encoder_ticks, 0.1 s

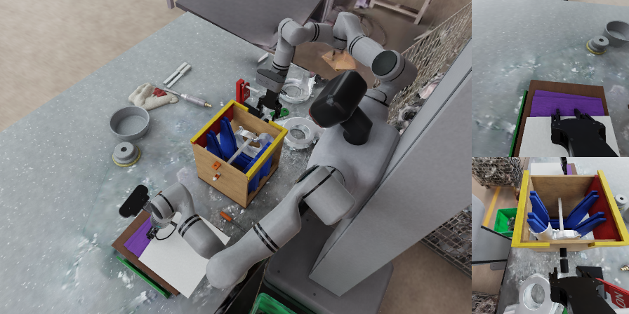R joints 54 75 -110 -95 -94 -95 148, 319 -135 183, 1 26 -97, 100 -5 0, 55. L joints -20 -69 99 83 118 74 -199, 399 420 103, 35 3 -94, 10 -99 0, 44. Camera -27 595 1090, 31 -46 -83, -83 -56 0
2667,2903,802,971,983,971,3726,55,1820,1257,3177,2993,3396,2884,-220,44

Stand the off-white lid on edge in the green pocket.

2667,2903,802,971,983,971,3726,55,1819,1271,3156,2986,3369,2897,-214,29
